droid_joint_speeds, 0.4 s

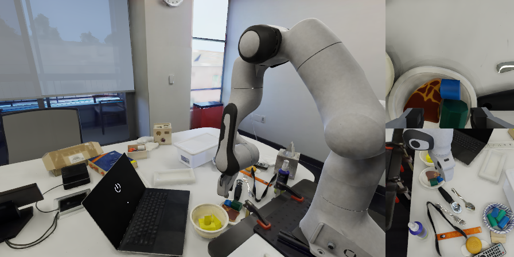R joints 0 43 -1 -143 3 180 17, 381 -17 85, -11 -1 -99, 41 -91 -3, 45. Camera -84 572 651, 74 -58 -34, -61 -79 3

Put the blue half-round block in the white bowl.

[0.00, 0.00, 0.00, 0.00, 0.01, 0.00, -0.01, 0.41]
